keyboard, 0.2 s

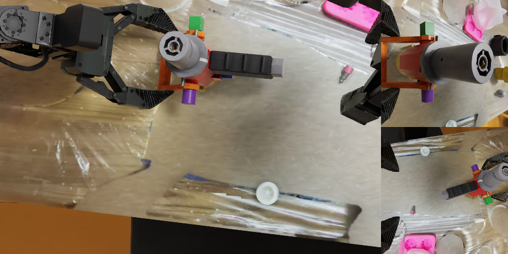R 4 743 125, -39 92 -6, 36 21 91, 71. L -241 871 168, 69 72 -8, -12 0 -99, 78. Camera 901, -25 96 9, 97 25 0

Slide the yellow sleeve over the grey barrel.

R> d16 f6 s3 i1 q8 j2 z2 L> x41
